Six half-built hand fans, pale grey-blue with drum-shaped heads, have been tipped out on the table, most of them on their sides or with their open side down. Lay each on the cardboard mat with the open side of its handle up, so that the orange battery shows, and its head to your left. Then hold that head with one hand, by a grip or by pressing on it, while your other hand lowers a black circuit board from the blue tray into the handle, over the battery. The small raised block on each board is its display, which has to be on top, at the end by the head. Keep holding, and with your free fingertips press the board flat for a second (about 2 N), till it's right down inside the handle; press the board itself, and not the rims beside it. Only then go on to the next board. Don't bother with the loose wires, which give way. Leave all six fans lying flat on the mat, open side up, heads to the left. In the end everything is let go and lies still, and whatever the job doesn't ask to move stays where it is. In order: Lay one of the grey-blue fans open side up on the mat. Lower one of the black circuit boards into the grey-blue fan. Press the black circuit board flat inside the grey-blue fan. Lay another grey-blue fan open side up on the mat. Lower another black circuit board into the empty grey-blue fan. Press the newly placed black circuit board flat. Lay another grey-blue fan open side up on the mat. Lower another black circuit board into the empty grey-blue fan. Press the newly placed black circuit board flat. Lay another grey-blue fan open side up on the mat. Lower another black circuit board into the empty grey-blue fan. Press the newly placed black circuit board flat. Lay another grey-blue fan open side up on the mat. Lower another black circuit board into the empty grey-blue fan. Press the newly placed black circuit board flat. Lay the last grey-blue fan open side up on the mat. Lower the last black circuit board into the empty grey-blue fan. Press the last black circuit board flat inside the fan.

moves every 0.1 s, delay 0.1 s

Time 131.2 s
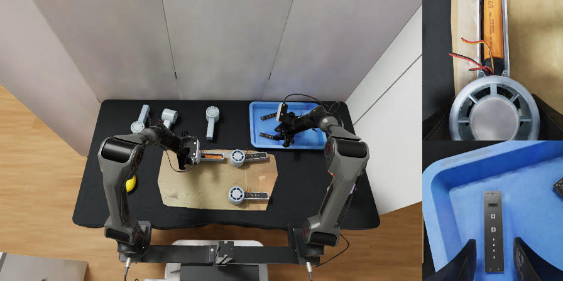C563 R567745384451586515529500596030 L482747359551586499496501400059

R499517501 L501502499
R500517501 L501502499
R500517500 L500502499
R500515500 L501502498
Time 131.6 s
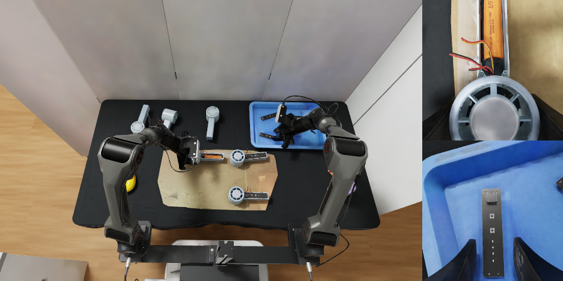C563 R567748384451586515529500596030 L482747359551586499496501400059

R500514500 L501502499
R500512500 L501502499
R500510500 L501502498
R500509500 L501502499
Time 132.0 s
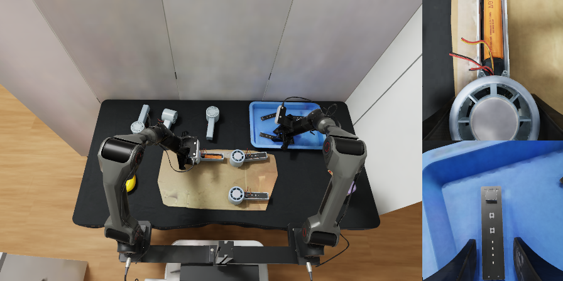C563 R567750384451586515529500596030 L482747359551586499496501400059

R500508500 L501501499
R500507499 L501501499
R500504499 L501502499
L501502499
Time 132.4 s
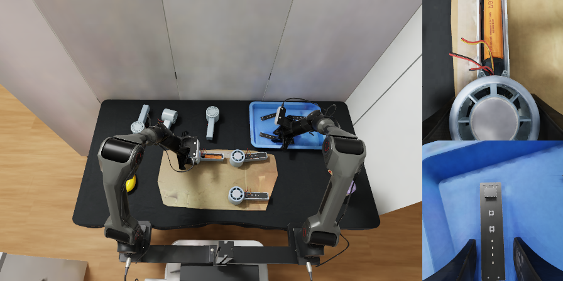C563 R567752384451586515530500595030 L482747359551586499496501400059

L500502499
L501502499
L501502499
L501502499
L501502499
L501502499
R499500500500500500483 L501502499
R499500500500500500483 L501502499
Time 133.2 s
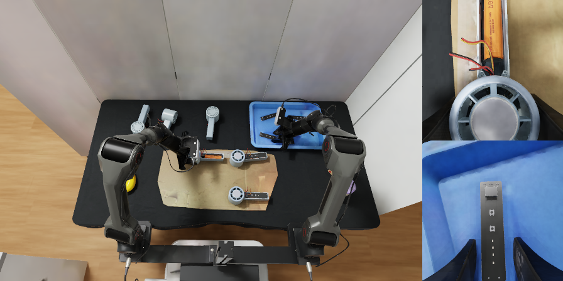C563 R567752384451586515530500595027 L482747359551586499496501400059

R499500500500500500491 L501502499
R500500500500501500495 L501502499
R500500500500501500495 L501501499
R500500500500500500495 L501502498
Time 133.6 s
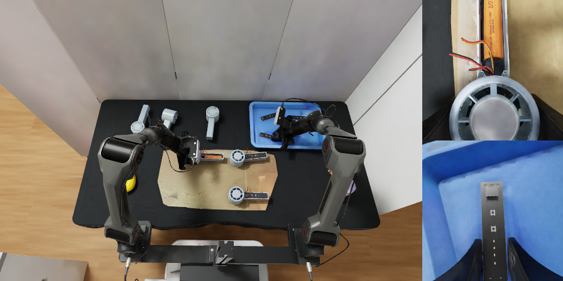C563 R567752384451586515530500595020 L482747359551586499496501400059

R500497500500500500505 L501502499
R500495500 L501502499
R495486499 L501501499
R491477498500499501500 L501501499
R479472497501497501500 L501502499
R469470495501495501500 L501502499
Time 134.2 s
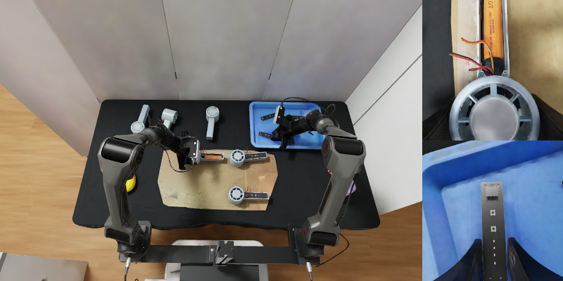C563 R565749384451586516530500595020 L482747359551586499496501400059

R465472494501495501500
R463475492501494501500 L501502499
R462476491502494501500 L501502499
R461477490502494501500 L501502499
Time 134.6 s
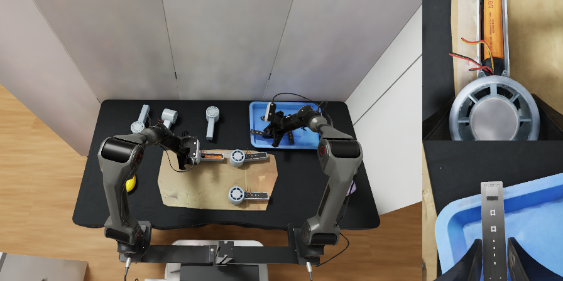C563 R554742383450585514525498597020 L482747359551586499496501400059

R473483493501496501500 L501501499
R474484493501496501500 L500502499
R470484492502495500500 L501502499
R464482491503494500500
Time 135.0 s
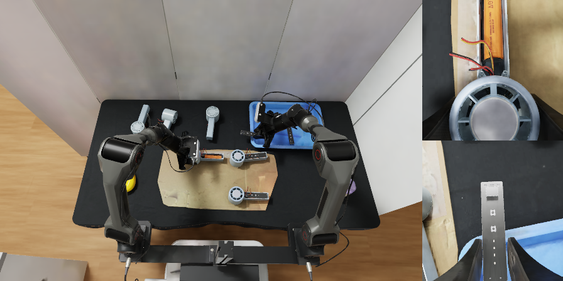C563 R544739381448585512520498598019 L482747359551586499496501400059

R459482488503494500500 L501502499
R459484488503494500500 L501502499
R461486488504495500500 L501502499
R462490487503495500500 L501502498
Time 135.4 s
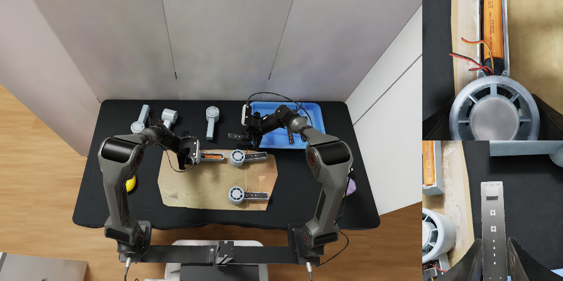C563 R529735375447584508511498599019 L482747359551586499496501400059

R462492486503495499500 L501502499
R462495484502496499500 L501501499
R466498484501497499500 L501501498
R472501485500498499500 L501502499
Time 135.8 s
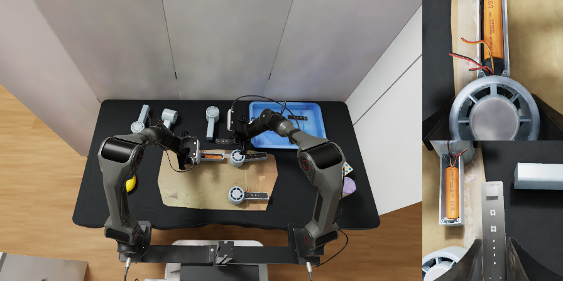C563 R516734369447585506505497600019 L482747359551586499496501400059

R479503487499499498500 L500502499
R484504489 L501502499
R487505492499499498500 L501502499
R492504496 L501502499
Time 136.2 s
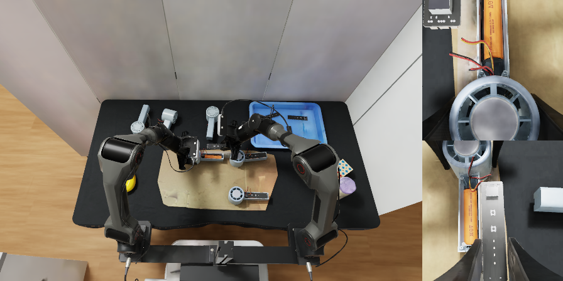C563 R508735364448585504503498600019 L482747359551586499496501400059

R494503497 L501502499
R495502498 L501502499
R494502498500500499500 L501501499
R494503497 L501502499
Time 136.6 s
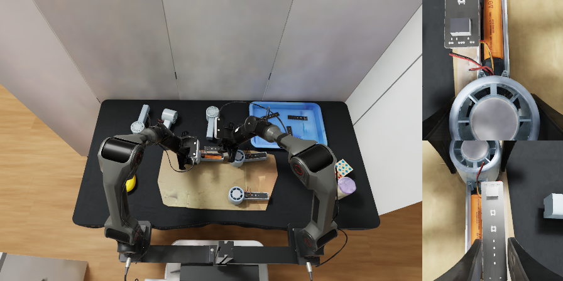C563 R506737362449586502502498600019 L482747359551586499496501400059

R495503497499500499500 L501502499
R495503497
R497501500 L500502499
R498500501 L501502499
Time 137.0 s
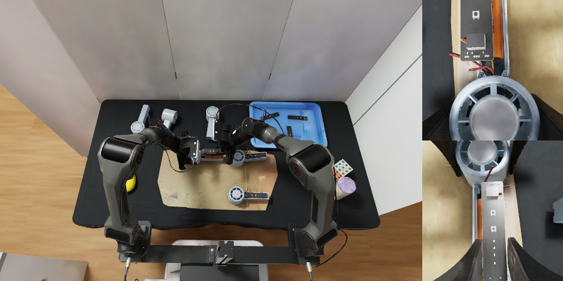C563 R504738360449586501502500600019 L482747359551586499496501400059

R500500502 L501502499
R500500502 L501502499
R500500502 L501501499
R500500502 L501502499
R501499502 L501502499
R500499502
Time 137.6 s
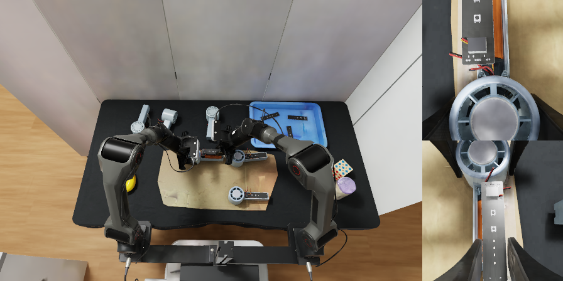C563 R504738360450586501502500600019 L482747359551586499496501400059

R500499502 L501502499
R500499502 L501502499
R500499502 L501502499
R500499502 L501501499
R500499502 L501502499
L501502499
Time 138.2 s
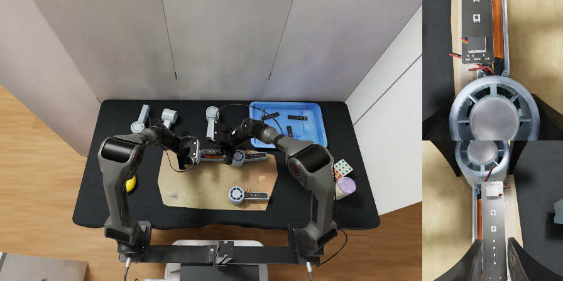C563 R504738360450586501502500600020 L482747359551586499496501400059

hold
L500502499
L501502499
R499503497 L501502499
R498505495 L501502499
R498507494501501500500 L501502499
R497508491 L501501499
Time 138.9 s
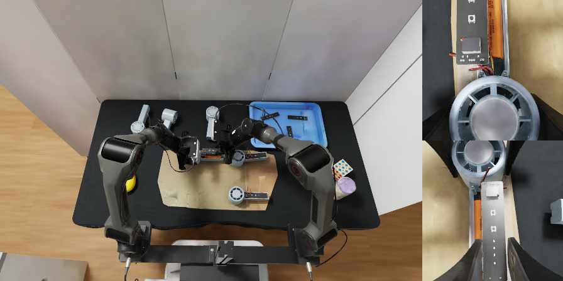C563 R504738361450586503503498600020 L482747359551586499496501400059

R497508490 L501502499
R496507491500500501500 L501502499
R497506493 L500502499
R497505494 L501502499
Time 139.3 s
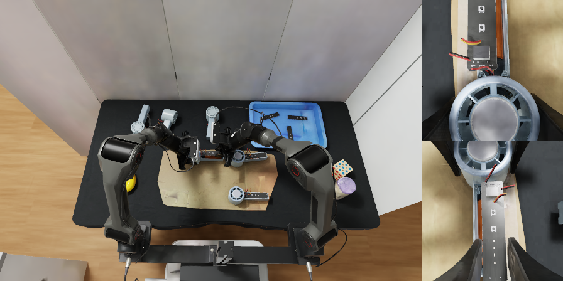C563 R503741359450586504504498600020 L482747359551586499496501400059

R498504495 L501502499
R498504494 L501502499
R499504494 L501501499
R499504494 L501502499
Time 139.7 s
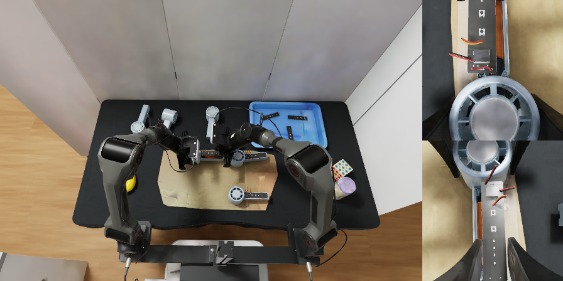C563 R503741360449586505504497600020 L482747359551586499496501400059

R499504494 L501502499
R499503494 L500502499
R500502495 L501502499
R500501497 L501501499
L501502499
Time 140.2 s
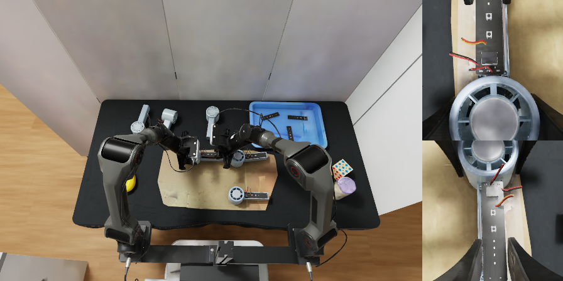C563 R502742358449586504504498600020 L482747359551586499496501400059

L501502499
hold
L501502499
L501502499
L501502499
R500500500 L501501499
R499501499 L501502499
L501502499
L501502499
L501502499
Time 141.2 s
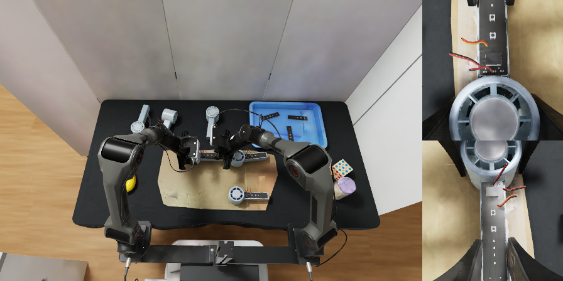C563 R502742358449586503503498600020 L482747359551586499496501400059

L501502499
R501500501500500501514 L501501499
R500500501500500501511 L501502499
R501500501500500500506 L501502499
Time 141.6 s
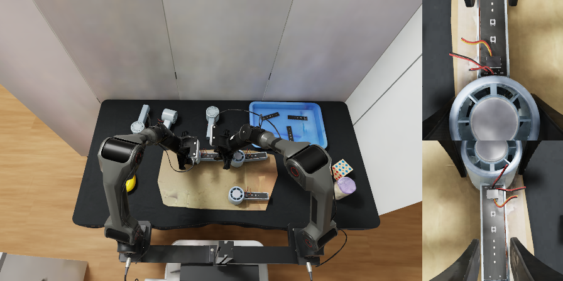C563 R502742358449586503503498600027 L482747359551586499496501400059

L501502499
L501502499
L500501499
L501502498
L501502499
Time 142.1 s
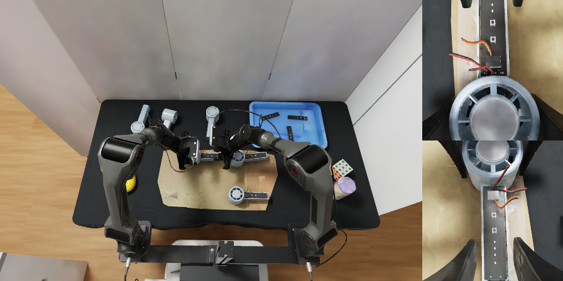C563 R502742357449586503503498600030 L482747359551586499496501400059

R500497500
R500495499 L501502499
R499493499 L501502499
R499492500 L501501499
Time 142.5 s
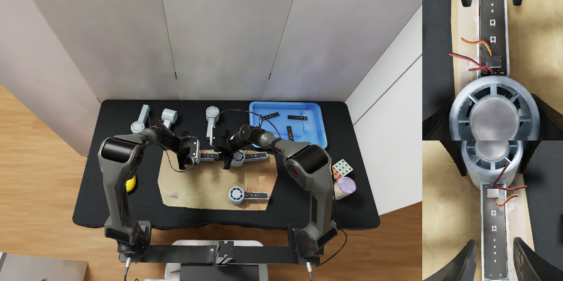C563 R502742357449586503503498600030 L482747359551586499496501400059

R499492501 L501501499
R499492501 L501502499
R498491501 L500502499
R498491501
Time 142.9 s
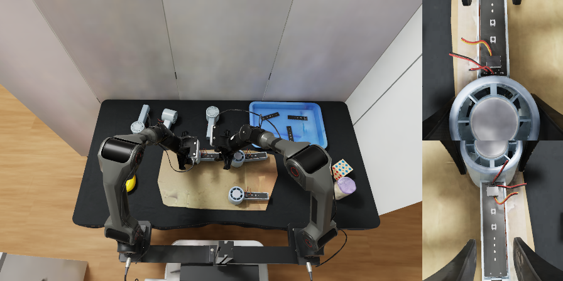C563 R503742358450587503503498600030 L482747359551586499496501400059

R498493501 L501502499
R499496500 L501502499
R500498500500500501470 L501502499
R500500499500500500470 L500502499
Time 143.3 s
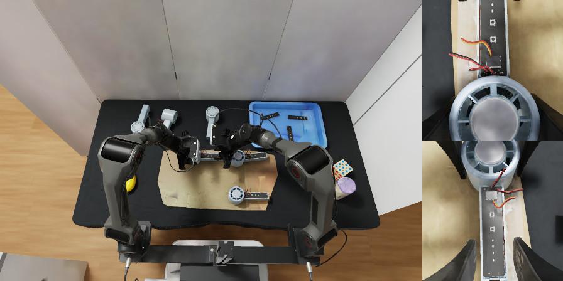C563 R502741358449586504503498600030 L482747359551586499496501400059

R500502499500500500484 L501501499
R500503499 L501502499
R500505500 L501502499
R500507500 L500502499
R500507500
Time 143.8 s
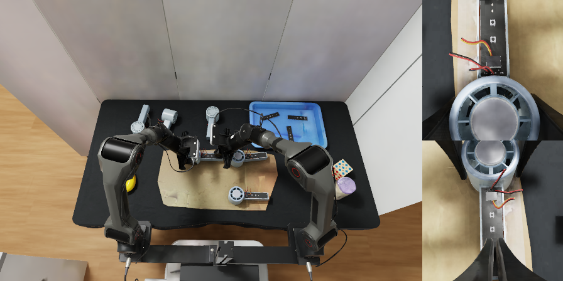C563 R502740358449586504503497600000 L482747359551586499496501400059

R501507500 L501502499
R501507499 L501502499
R501507499 L500502499
R501508499 L501502499
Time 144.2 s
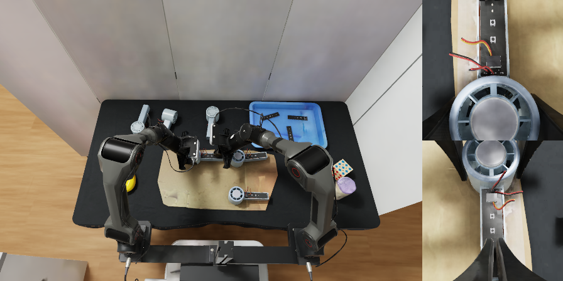C563 R502740358448586504503497600000 L482747359551586499496501400059

R501508499 L501501498
R501507499 L501502499
R501505499 L501502499
R501503500 L501502499
L501501499
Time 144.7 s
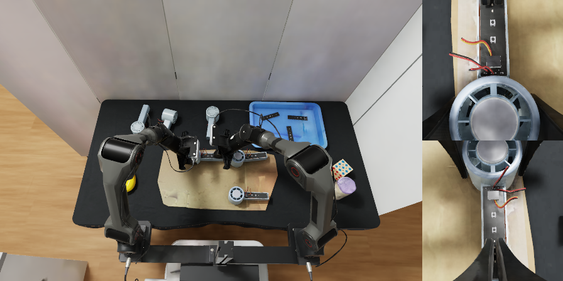C563 R502742357449586503503498600000 L482747359551586499496501400059

L501501499
L501502499
L500502499
L500502499
L501502499
R500503500
R500506500 L500502499
R500507500 L501502498
R500508500 L501502499
